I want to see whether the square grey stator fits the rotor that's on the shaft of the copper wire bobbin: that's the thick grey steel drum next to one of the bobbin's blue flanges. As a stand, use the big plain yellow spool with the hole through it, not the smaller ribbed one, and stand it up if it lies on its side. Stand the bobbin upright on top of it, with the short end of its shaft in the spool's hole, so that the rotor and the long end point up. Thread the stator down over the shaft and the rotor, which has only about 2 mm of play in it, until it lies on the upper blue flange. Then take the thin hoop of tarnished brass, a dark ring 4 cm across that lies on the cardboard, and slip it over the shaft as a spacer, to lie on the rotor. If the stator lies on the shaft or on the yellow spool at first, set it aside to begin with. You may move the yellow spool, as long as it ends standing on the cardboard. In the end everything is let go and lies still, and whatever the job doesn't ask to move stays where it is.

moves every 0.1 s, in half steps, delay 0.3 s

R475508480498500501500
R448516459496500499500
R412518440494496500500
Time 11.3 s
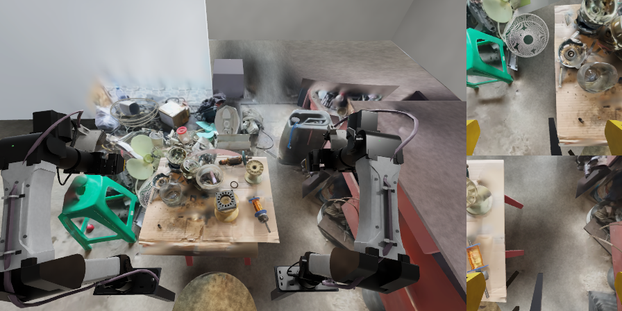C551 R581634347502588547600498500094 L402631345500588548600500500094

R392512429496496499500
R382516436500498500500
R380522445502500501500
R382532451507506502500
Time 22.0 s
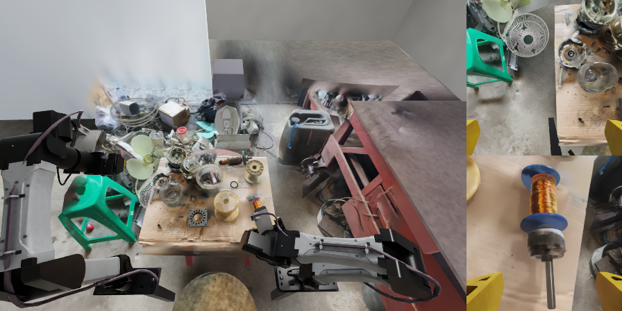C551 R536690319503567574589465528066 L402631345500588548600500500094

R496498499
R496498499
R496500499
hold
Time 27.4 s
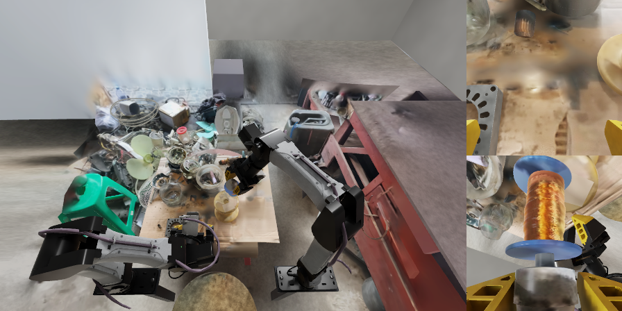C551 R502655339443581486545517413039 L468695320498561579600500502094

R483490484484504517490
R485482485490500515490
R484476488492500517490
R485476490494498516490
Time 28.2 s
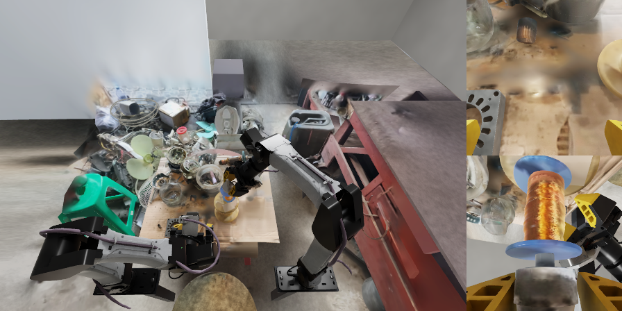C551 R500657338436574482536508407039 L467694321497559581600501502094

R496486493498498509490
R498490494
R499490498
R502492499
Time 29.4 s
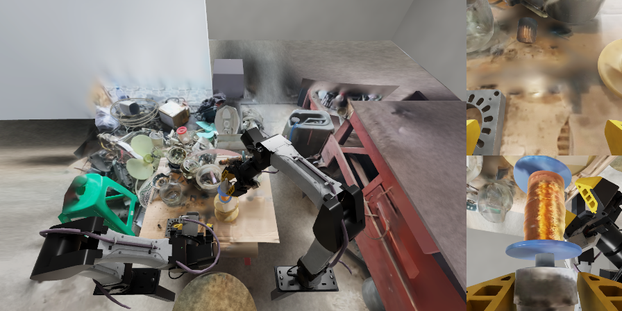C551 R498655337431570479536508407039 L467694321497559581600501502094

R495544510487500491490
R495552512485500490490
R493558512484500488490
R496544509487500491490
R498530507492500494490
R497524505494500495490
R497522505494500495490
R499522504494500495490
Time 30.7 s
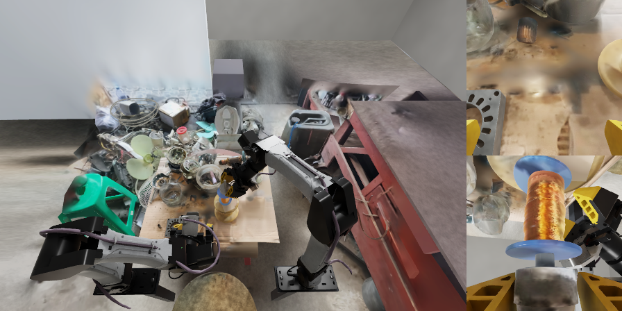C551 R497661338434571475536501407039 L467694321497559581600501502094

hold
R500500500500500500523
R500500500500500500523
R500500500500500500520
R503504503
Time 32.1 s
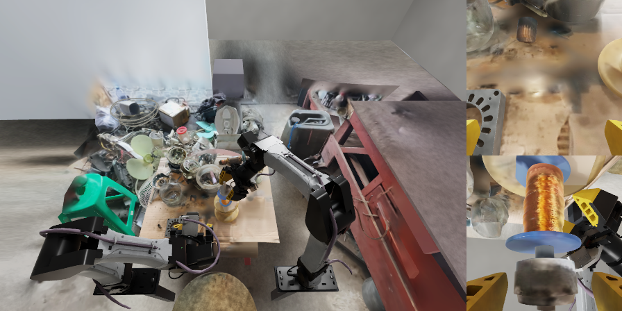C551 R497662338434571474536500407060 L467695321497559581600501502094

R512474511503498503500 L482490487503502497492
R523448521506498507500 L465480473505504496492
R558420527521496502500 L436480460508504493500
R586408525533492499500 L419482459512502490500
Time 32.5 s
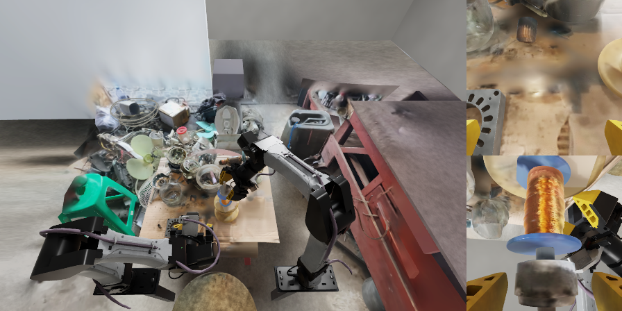C551 R497661338435571474536499407060 L467695320497559580600502502090

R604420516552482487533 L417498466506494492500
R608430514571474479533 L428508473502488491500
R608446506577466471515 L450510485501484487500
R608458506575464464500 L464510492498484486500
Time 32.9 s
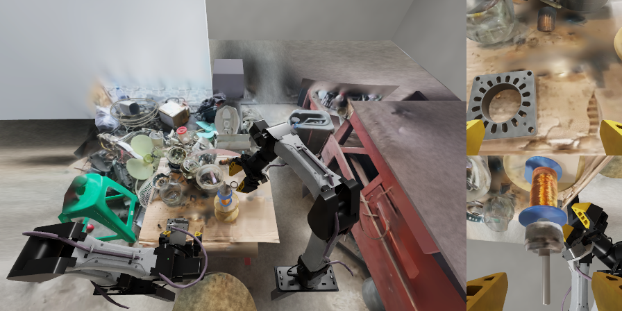C551 R510649342437575480536506407078 L455693312499559581600506497087

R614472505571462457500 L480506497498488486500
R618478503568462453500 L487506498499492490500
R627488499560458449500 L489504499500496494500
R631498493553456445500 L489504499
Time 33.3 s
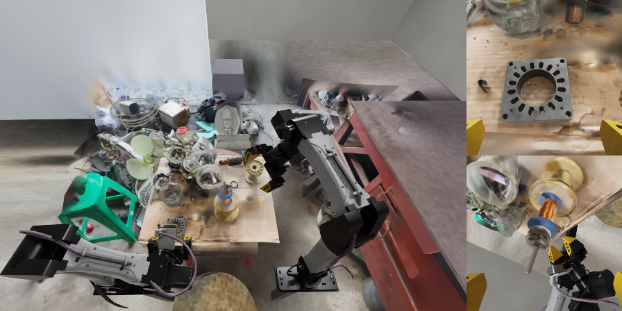C551 R527640342450586502552532421093 L449694310495559581600503504087

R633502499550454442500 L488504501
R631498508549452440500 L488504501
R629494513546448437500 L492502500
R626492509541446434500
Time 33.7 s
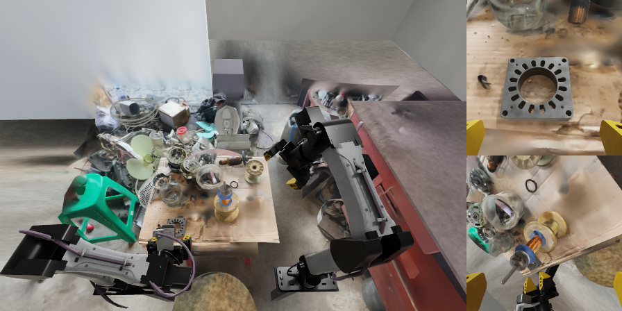C551 R546635341468591525571541443093 L449695310496559581600500505087

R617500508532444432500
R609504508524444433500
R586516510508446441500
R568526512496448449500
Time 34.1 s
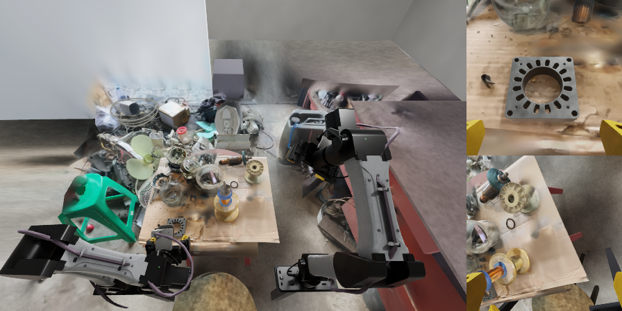C551 R566631344488588545591529469093 L448695310496559581600500506087

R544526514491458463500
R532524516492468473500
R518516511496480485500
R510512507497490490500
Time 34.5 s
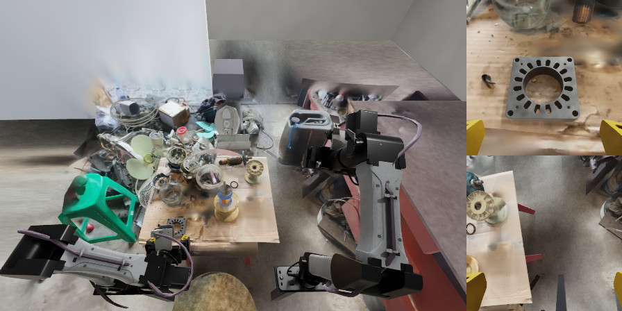C551 R578631345500587549600505492093 L448695310496559581600500506087

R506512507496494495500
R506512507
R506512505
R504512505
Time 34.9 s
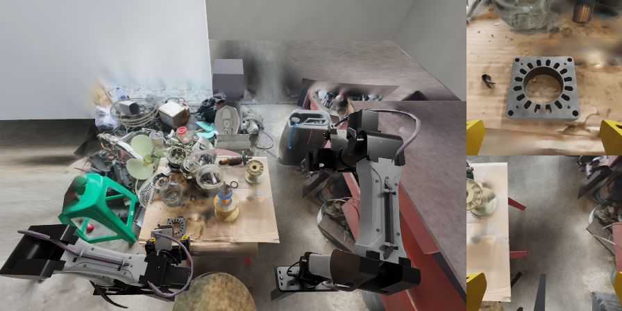C551 R580632346501588548600499499093 L448695310496559581600500505087

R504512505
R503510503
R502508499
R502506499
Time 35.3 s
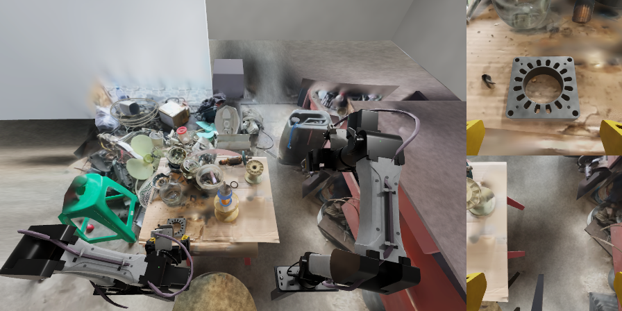C551 R580632347501588548600498500093 L448695310496559581600500505087

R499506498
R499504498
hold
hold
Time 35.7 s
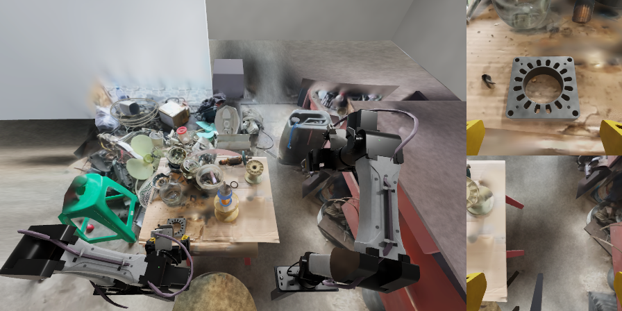C551 R580633347502588547600498501093 L448695310496559581600500505087

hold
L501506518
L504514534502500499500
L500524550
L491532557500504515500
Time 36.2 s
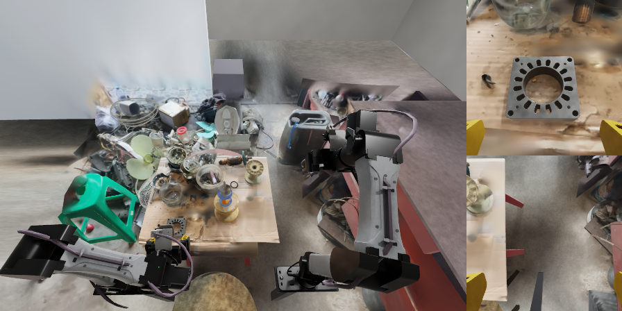C551 R580634347501589546600498501093 L448695310497559581600498505087

L483534551498506521500
L481534543497508526500
L482534524494510523500
L482534511490508522500
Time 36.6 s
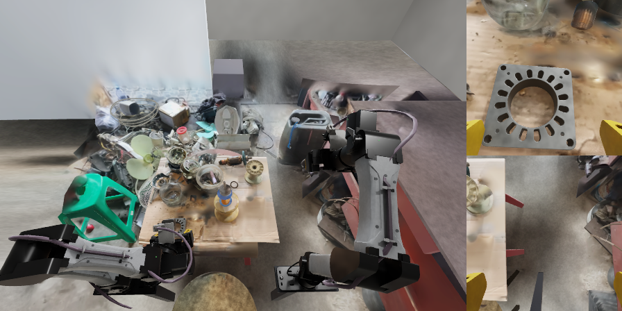C551 R580634347501589546600498501093 L449699319498557582599491509087

L485532500486506517500
L489530497487504512500
L496516499493502506500
L497508503
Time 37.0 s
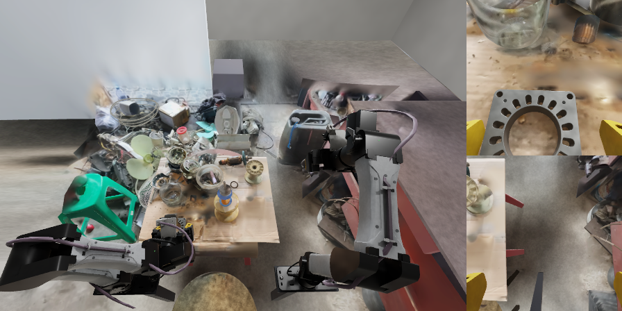C551 R580634347501589546600498501093 L448702322496557582600498506086

L497506503
L497506505
L499504502
hold
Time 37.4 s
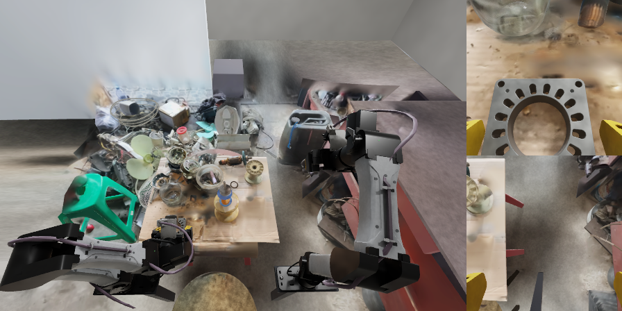C551 R580634347501589546600498501093 L447703322497559581600499505086

L499500502500500500460
L501500502500500500460
L500500500500500500460
L500500500500500500460
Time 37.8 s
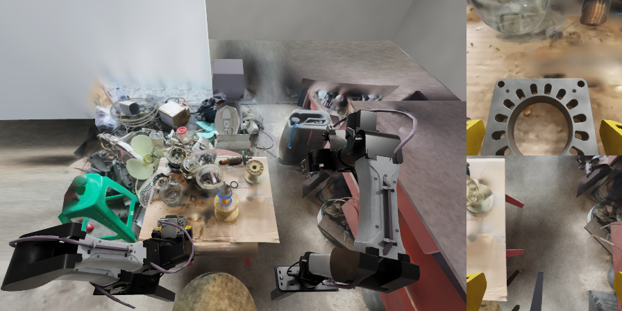C551 R580634347501589546600498501093 L447704322496559580600501505073

L500500500500500500460
L519454507505500490490
L535410513510498483490
L551358517513496480490
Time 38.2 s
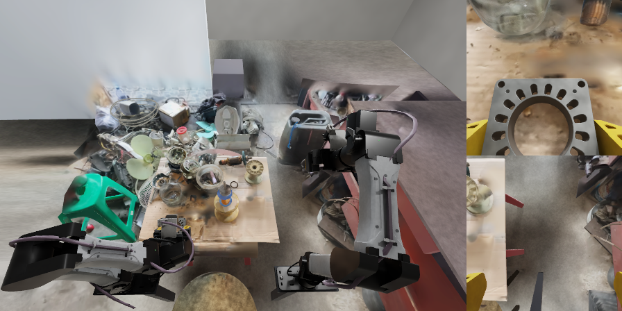C551 R580634347501589546600498501093 L447704322496559580600501505073

L567318524520492475490
L577306528522486481490
L575310528521480488490
L584314530522480489490
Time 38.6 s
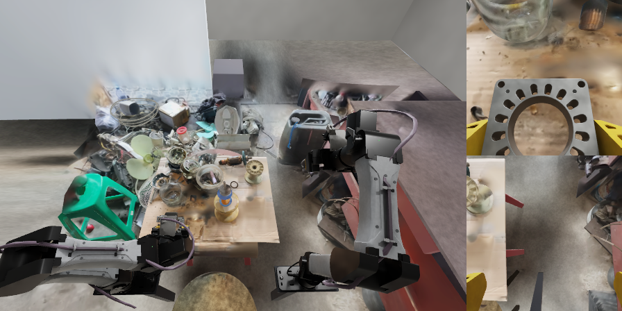C551 R580634347501588547600498501093 L449692321494563578600505504073

L586314531523480485490
L588312539524486483490
L586314544525492485490
L589322547523500485490
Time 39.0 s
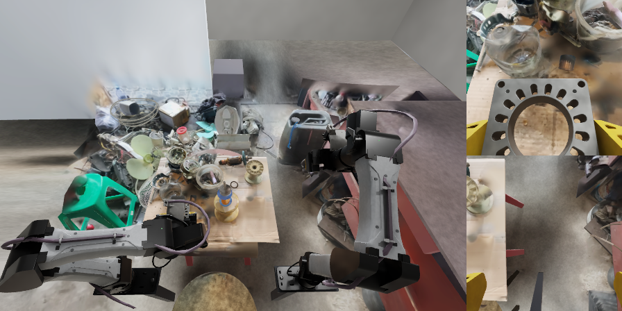C551 R580634347501588547600498501093 L459668324484563576599511512073

L592330546519508486490
L594346550521520486490
L592358552521528486490
L569392545518538491490
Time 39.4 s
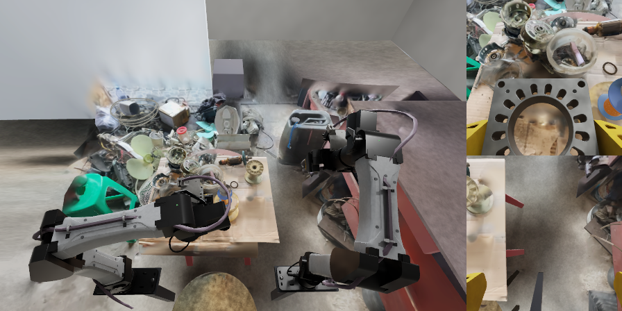C551 R580634347501588547600498501093 L475644329487563577599505513073

L548418536515542496490
L531448527515548500490
L522460519514550498490
L518490511511544503490
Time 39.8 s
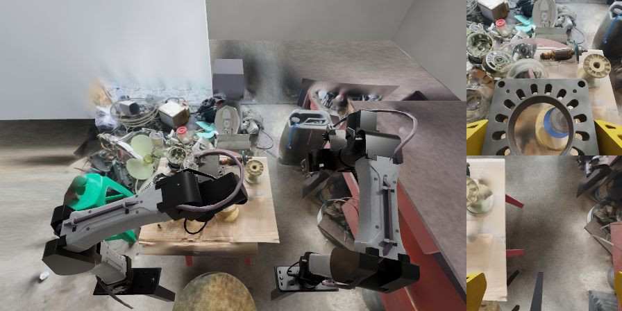C551 R580634347501588547600498501093 L491631337506559580600495496073

L521516508507536504490
L512532499504524507490
L498534492500516508490
L491500492502508501490
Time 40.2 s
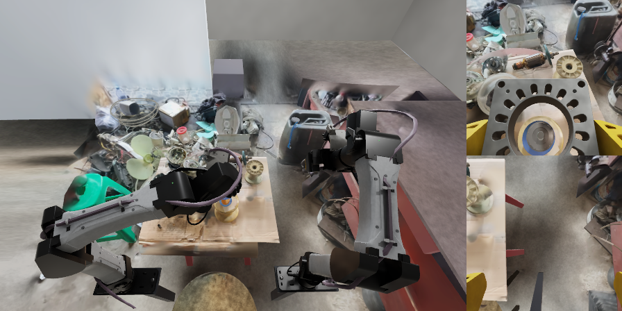C551 R580634347501588547600498501093 L498635341524557578596495473073

L493466498508502491490
L495446504511498487490
L493446504510496485490
L493446504510496485490
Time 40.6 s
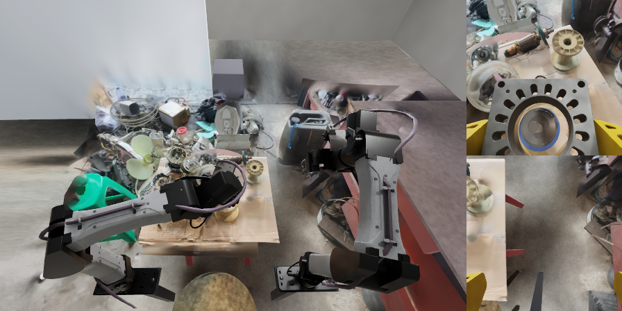C551 R580634347501588547600498501093 L499647339525563573594503465073

L493446504510496485490
L492448502509496487490
L492458502507496490490
L495470504507496494490
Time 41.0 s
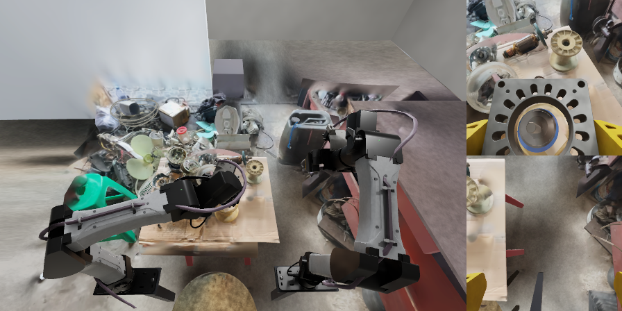C551 R580634347502588547600498501093 L499644340527562574594501465073

L499480504505496496490
L501486504
L503486503
L504490501
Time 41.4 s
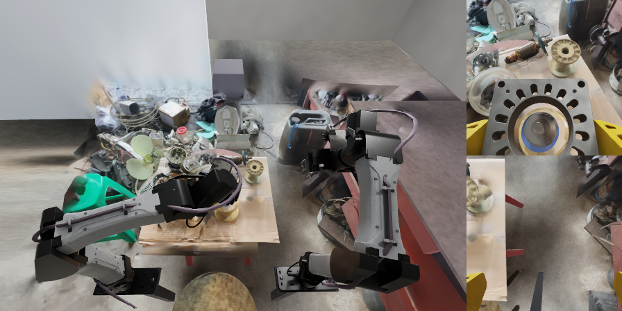C551 R580634347502588547600498501093 L497642340527559576594500466073

L504494501
L504498499
hold
L504502499
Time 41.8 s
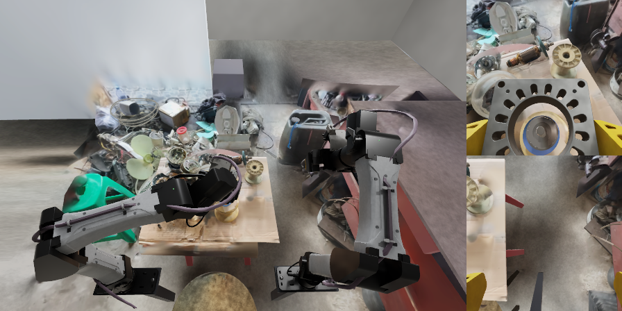C551 R580634347502588547600498501093 L497640340527558577594500467073

L504504499
L502504499
L502504499
L502504499
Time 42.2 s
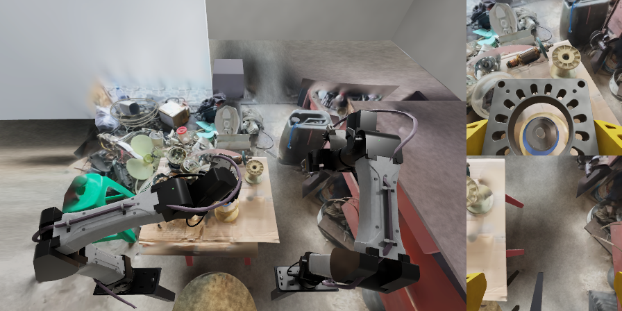C551 R580634347502588547600498501093 L498639340527558577594499467073

L502504499
L502504499
L502504499
L493542496
L484578494497500505490
L474602491496500507490
L471602487495502510490
L486562494500502500490
L495530497502502493490
L494514495
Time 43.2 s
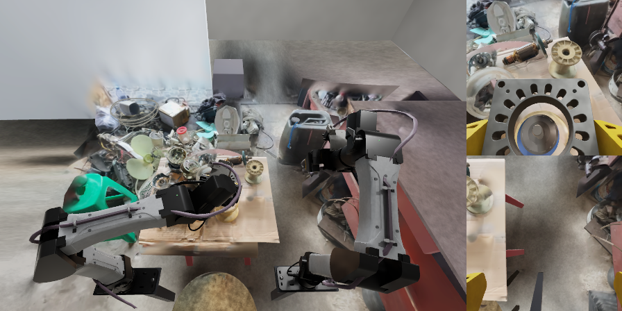C551 R580634347502588547600498501093 L498650340528557577594498467073

L488514493
L483518492
L485520492
L485520492
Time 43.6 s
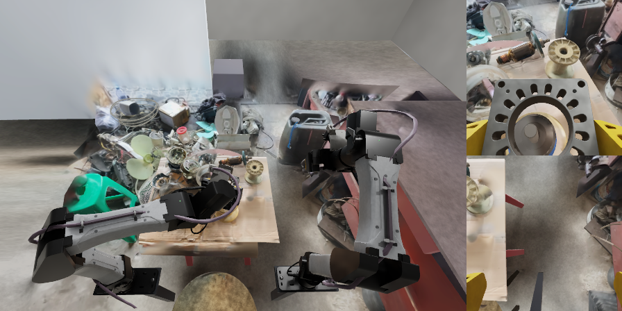C551 R580634347502588547600498501093 L499651341531554579594494467073

L485520492
L488516493
L493508496
L497504497
hold
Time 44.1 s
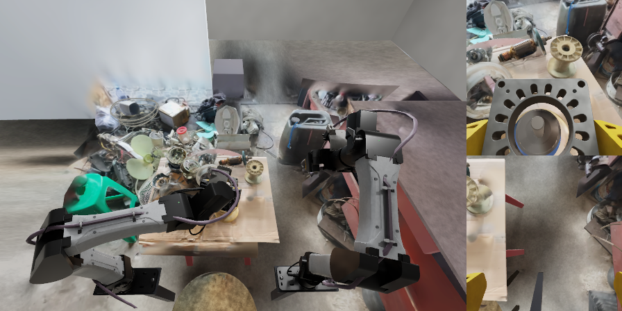C551 R580634347502588547600498501093 L497653340530555578594495467073

L499504498
L500504500
hold
hold
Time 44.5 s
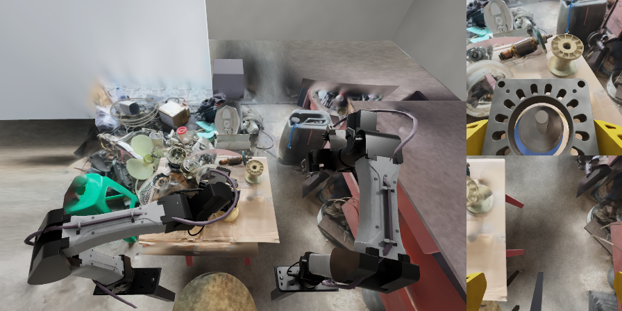C551 R580634347502588547600498501093 L497653340530555578594495467073

hold
L503520503498500507490
L507538504495500512490
L507540504495500512490
L507542504495500512490
L507540504495500512490
L506538505497498511490
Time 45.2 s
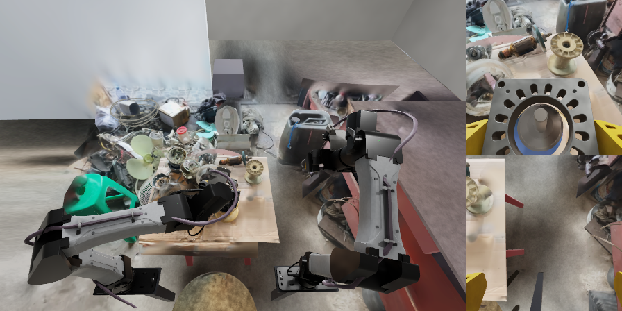C551 R580634347502588547600498501093 L497655340530556577594496467073

L506534505497498511490
L506530505496498509490
L506532505498498507490
L506536505
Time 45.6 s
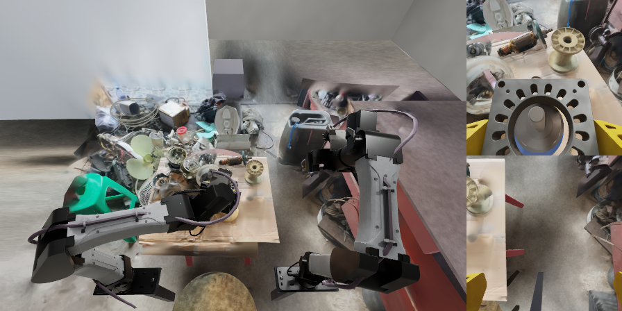C551 R580634347502588547600498501093 L498657340529557577594497466073

L506542505
L503544503499498504490
L503542503
L503540503
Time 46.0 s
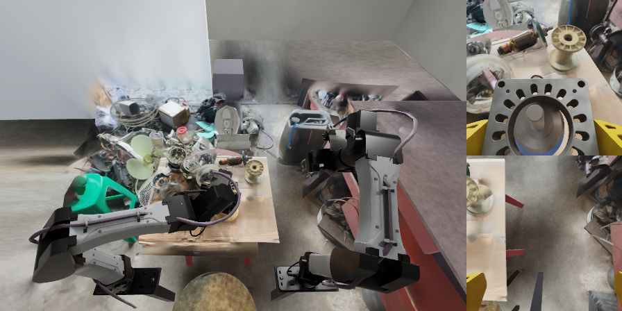C551 R580634347502588547600498501093 L498658340529557577594497466073

L503534503
L503530503
L503528503498498507490
L503528503498498507490
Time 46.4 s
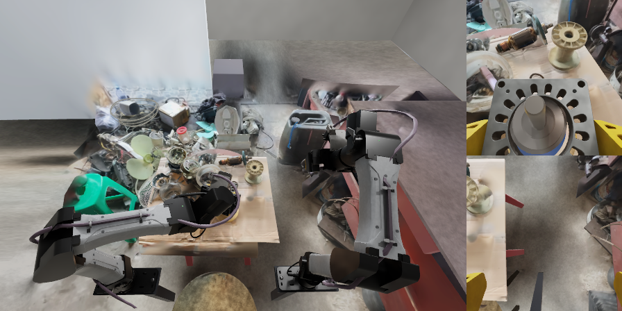C551 R580634347502588547600498501093 L497660340530557577594496466073

L503526503498498507490
L503528503498498507490
L503522503
L502512501
L501502502
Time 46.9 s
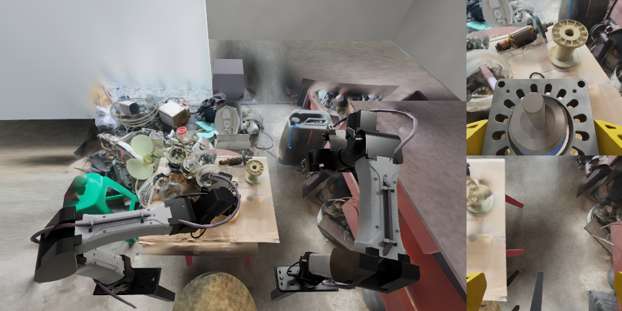C551 R580634347502588547600498501093 L498662340528558577594498467073

hold
hold
R484508530497492503460 L501500502502500499520
R467516559494482508460 L501498502502500499520
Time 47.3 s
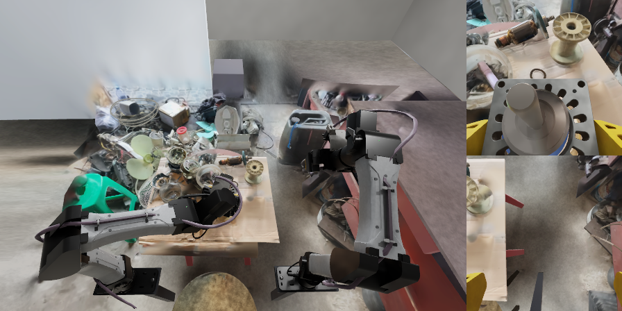C551 R580634347502588547600498501093 L498664340528558576594499467073

R440540588485468513476 L498500501500500500517
R417556601480454518494 L496508495
R393582585477450521500 L497476470495504497500
R380598568479450523500 L495442445495506491500
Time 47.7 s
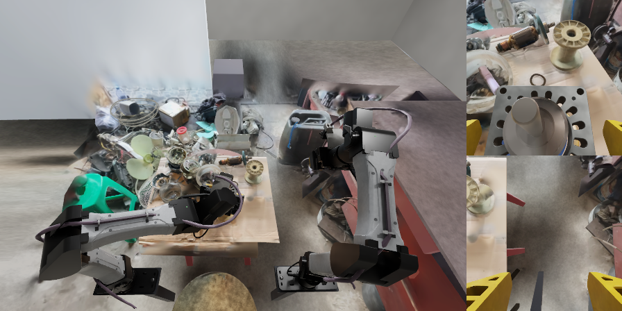C551 R578637353497591542600500506051 L498663341527556578595498468092

R368596548487456520500 L480406423496504485500
R364600533487462518500 L470382411496502480500
R359596518492464515500 L432386430482496482500
R360594507495466512500 L403398453468492484500
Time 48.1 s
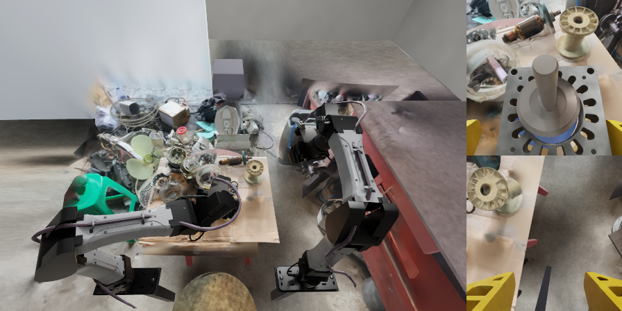C551 R562651367481593531595510529049 L494661334525561575594502467092

R365594493500470506500 L384412473461494486500
R369596486502472501500 L377422486457498488500
R376596475505474496500 L374438495460500491500
R383594471510474493500 L377448498463506494500
